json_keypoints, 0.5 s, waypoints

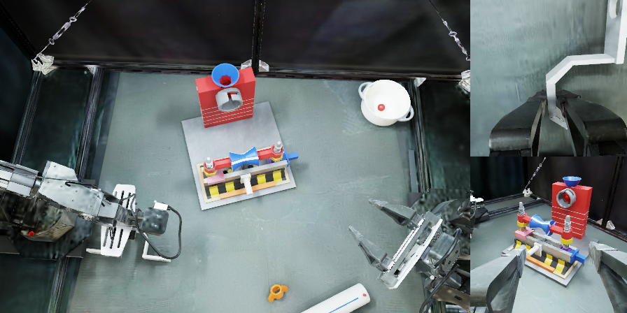R -18 -205 234, 61 79 -1, 79 -61 4, 59. L -26 268 35, -3 -14 -99, -100 6 3, 8. Camera -180 24 943, 36 2 -93, 5 -100 0
{"right": {"points": [-91.6, -299.7, 235.5, -49.4, -180.7, 232.3, 12.8, -228.7, 235.2]}, "left": {"points": [-22.2, 285.4, 153.8, -40.2, 268.9, 35.5, -12.5, 267.3, 34.8]}}

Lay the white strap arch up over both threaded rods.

{"right": {"points": [-93.6, -305.0, 214.8, -52.9, -185.3, 218.3, 10.7, -233.8, 221.3]}, "left": {"points": [-5.4, 158.4, 234.1, 42.9, 153.0, 123.9, 60.4, 152.6, 133.5]}}
